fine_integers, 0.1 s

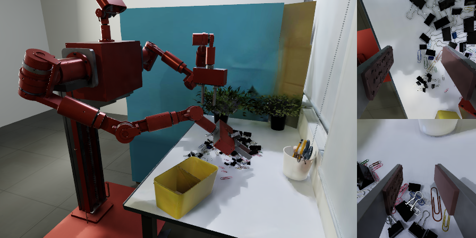R 637 21 59, 77 24 -58, 20 -97 -14, 36. L 415 220 210, 0 -1 -100, 98 -21 0, 54. Camera 667 -928 544, -32 88 -34, 94 34 0
63730,2089,5870,-26143,-1788,-13056,3594,41471,21996,20996,24418,19679,-21,5423

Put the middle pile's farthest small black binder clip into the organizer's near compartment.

64352,3191,4190,-25839,-1713,-13368,3341,41466,22003,20979,24429,19674,-23,5315
